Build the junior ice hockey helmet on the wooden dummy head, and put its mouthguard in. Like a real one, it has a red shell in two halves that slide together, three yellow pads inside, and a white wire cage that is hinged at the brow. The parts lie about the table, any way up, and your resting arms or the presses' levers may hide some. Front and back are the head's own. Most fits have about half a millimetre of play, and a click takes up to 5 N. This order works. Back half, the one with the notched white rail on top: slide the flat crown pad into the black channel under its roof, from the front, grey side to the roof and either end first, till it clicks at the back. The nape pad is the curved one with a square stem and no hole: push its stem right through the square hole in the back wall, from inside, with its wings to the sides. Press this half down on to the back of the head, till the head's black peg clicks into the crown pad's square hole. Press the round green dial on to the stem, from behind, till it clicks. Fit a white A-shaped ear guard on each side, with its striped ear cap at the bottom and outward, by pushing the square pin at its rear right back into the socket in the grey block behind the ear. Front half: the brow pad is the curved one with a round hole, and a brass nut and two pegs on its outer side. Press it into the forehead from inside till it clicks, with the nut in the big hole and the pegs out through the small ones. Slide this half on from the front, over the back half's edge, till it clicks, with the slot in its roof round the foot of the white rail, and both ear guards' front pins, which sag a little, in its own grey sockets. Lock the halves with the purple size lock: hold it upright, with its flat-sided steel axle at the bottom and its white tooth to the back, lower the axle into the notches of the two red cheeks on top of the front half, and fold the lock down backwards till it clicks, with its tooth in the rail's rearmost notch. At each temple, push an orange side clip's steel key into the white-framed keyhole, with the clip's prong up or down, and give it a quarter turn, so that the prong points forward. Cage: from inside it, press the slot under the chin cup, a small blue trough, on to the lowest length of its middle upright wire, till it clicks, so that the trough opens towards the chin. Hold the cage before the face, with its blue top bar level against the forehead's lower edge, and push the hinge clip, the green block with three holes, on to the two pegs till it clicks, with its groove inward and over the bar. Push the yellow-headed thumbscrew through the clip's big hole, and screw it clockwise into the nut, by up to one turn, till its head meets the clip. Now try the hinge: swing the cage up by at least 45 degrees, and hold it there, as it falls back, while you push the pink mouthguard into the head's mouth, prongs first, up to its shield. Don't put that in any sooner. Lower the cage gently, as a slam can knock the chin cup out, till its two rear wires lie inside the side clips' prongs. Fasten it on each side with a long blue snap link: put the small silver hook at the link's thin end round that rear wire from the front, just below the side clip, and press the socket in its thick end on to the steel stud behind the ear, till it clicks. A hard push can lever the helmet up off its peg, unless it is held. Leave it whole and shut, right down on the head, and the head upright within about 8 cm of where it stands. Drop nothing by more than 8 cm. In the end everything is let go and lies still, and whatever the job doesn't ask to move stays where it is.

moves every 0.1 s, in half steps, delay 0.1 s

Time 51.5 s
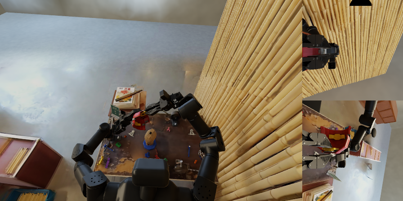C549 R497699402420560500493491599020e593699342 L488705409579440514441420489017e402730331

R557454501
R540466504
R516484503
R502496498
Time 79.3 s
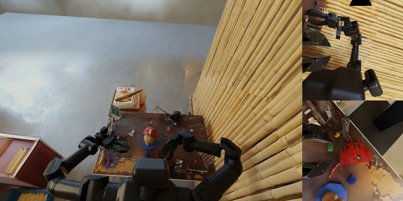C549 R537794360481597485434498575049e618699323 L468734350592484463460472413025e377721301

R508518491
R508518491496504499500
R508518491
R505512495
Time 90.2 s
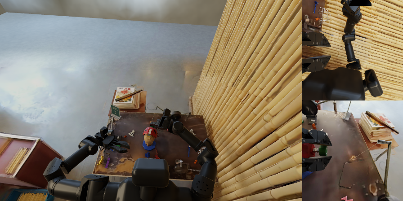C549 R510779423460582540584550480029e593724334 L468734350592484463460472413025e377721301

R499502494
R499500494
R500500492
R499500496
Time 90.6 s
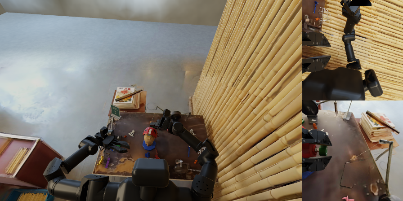C549 R510779422460582540584550480029e593724334 L468734350592484463460472413025e377721301

hold
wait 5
R500500498500502498490
R499500494
R494500489
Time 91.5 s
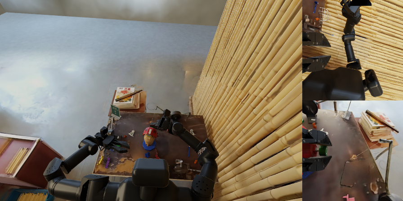C549 R510779421461583541584550480029e593725334 L468734350592484463460472413025e377721301

R498502489
R502502492
R500500492
R499500494
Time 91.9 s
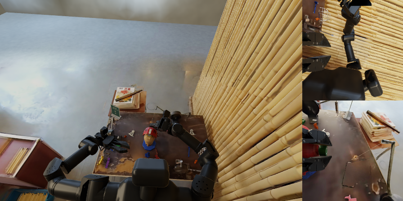C549 R510779419461583541584550480029e594725333 L468734350592484463460472413025e377721301

R499500494
R500502492
R501502494
R499500496
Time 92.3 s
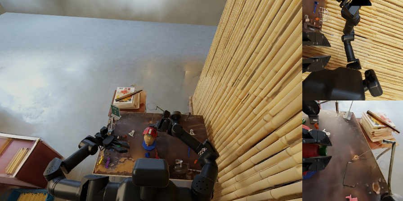C549 R509779419461582541584550480029e594726333 L468734350592484463460472413025e377721301

R499500496
R499500496
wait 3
R500502502
R501502504
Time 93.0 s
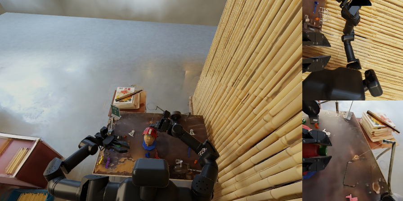C549 R510779419461583541584550480029e594726333 L468734350592484463460472413025e377721301

R501500506
R502500509
R502500509
R503500507
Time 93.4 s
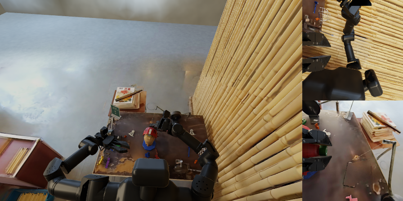C549 R509779419461583540584550480029e594725333 L468734350592484463460472413025e377721301

R503500507
R503500507
R503500505
R503500505
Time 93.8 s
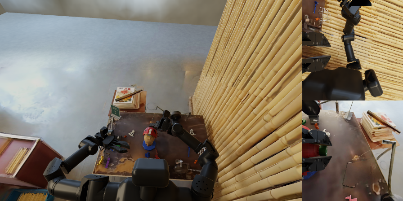C549 R509779419461583540584550480029e594725333 L468734350592484463460472413025e377721301

R504500503
R504500503
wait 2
R501502496
R498502489
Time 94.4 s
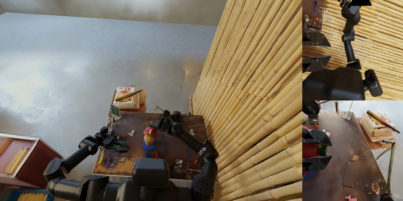C549 R509779419461583541584550480029e594725333 L468734350592484463460472413025e377721301

R498502489
R497500493
R498500498500500502514
R500500502500500502509
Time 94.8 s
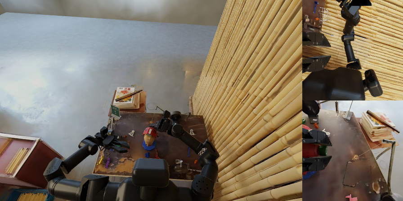C549 R510779419461582541584550480030e594726333 L468734350592484463460472413025e377721301

R500500502500500502507
hold
R500488498
R506478499
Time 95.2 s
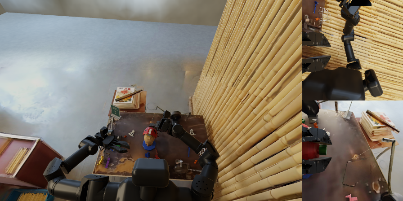C549 R510780419461582541584550479037e595726332 L468734350592484463460472413025e377721301

R512468500
R514464501
R524450501
R533436500
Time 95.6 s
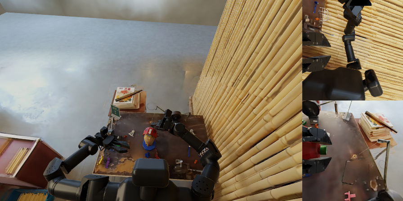C549 R513775419461583541584550479037e597724332 L468734350592484463460472413025e377721301

R522452504
R504478503
R495496495
R494498497
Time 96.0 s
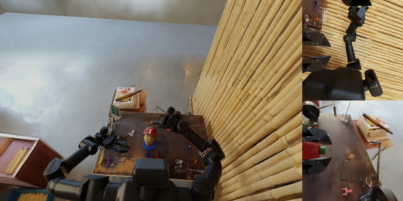C549 R517768419461582542584550479037e600721332 L468734350592484463460472413025e377721301

R496498497
R496498497
R496498497
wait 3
R510504500501490494500
R520508502500482490500
R537510507501474486505
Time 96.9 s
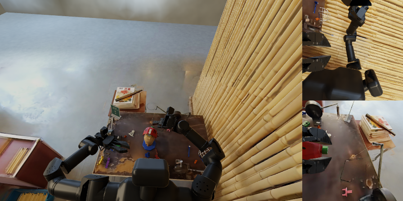C549 R517768418461583539586548484037e600720333 L468734350592484463460472413025e377721301

R545512509501468482505
R553514512502468480500
R549512512502468480500
R547512509500468480500
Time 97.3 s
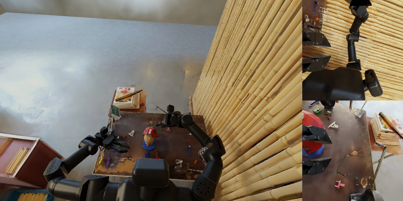C549 R525772419463588530593537506041e599713336 L468734350592484463460472413025e377721301

R547512509500468482500
R547512511501468482500
R547512509502468480500
R546510507502466480500
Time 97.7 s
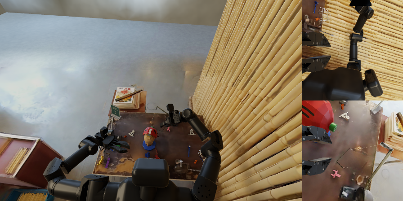C549 R535775420468592522592525529042e594705341 L468734350592484463460472413025e377721301

R543510508500466482500
R545510509500466480500
R546510507502466480500
R546512505502466480500
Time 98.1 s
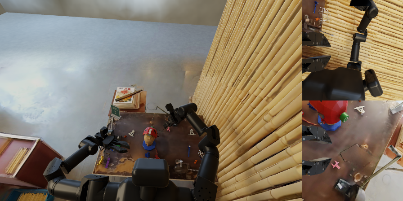C549 R543778421476596515585514552042e589697345 L468734350592484463460472413025e377721301

R548514505502466480500
R548514505502466478500
R548514503500464478500
R548516503500464480500
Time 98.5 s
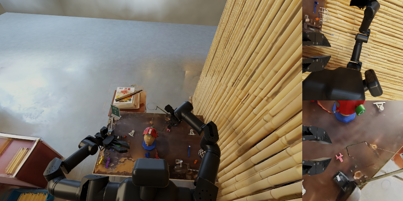C549 R552781421485598511570503571042e589692345 L468734350592484463460472413025e377721301

R550516504502466480500
R553516502502466480500
R553514502500466480500
R550516504500466480500
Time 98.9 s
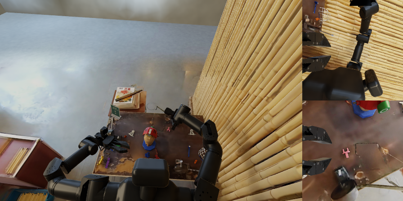C549 R561784422496599509549494587042e590689345 L468734350592484463460472413025e377721301

R550516504500466480500
R551516502500466480500
R551514502500464480500
R551514502500466480500
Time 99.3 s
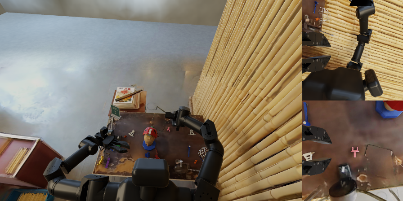C549 R570787423508599510524488596042e591687344 L468734350592484463460472413025e377721301

R551516502500466480500
R551516502500466482500e520504490
R551516500500466482500e522506490
R549518497500466482500
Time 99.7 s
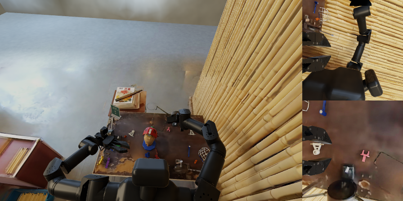C549 R579790425518597515497486599042e594686343 L468734350592484463460472413025e377721301

R547518497498466481500
R551514502500466480500
R553514502500468480500
R551516502500466482500
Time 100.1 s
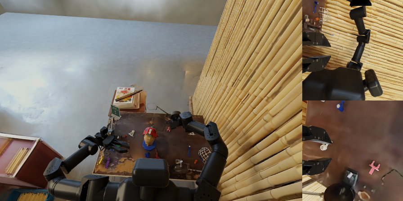C549 R588793425527594520470488595042e597686341 L468734350592484463460472413025e377721301

R550516504500466482500
R535508501500482488500
R531506500500484490500
R530506504500478488500
